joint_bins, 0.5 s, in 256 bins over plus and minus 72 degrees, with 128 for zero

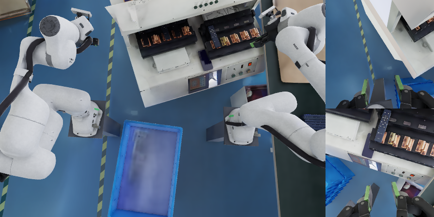R joints 21 -50 -26 -158 -1 122 -41, 350 -448 307, 17 33 -93, 71 -70 -12, 42. L joints -7 -70 -13 -167 -10 118 -5, 289 381 331, 35 -3 -93, -9 -100 0, 52. Camera -217 3 1258, 20 0 -98, 5 -100 1

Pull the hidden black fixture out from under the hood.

170 168 102 146 139 118 71 122 114 146 86 129 108 147 92 116
